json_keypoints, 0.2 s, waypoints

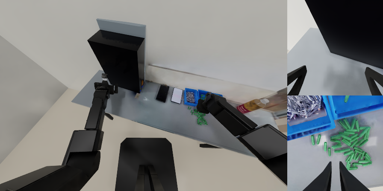R 438 -368 68, 2 -2 -100, -47 -88 1, 13. L 608 288 146, 84 13 -53, 4 -98 -18, 99. Base. Camera 219 27 655, 51 0 -86, 0 -100 0
{"right": {"points": [435.8, -366.0, 187.7, 446.2, -353.8, 67.6, 430.6, -383.2, 67.9]}, "left": {"points": [507.2, 272.3, 209.2, 610.5, 229.5, 135.4, 605.5, 346.6, 156.6]}, "base": [0.0, 0.0, 0.000]}

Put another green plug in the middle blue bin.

{"right": {"points": [425.1, -345.5, 171.1, 435.6, -330.3, 51.4, 420.0, -359.4, 50.9]}, "left": {"points": [507.2, 272.4, 209.2, 610.5, 229.7, 135.4, 605.5, 346.6, 156.6]}, "base": [0.0, 0.0, 0.001]}
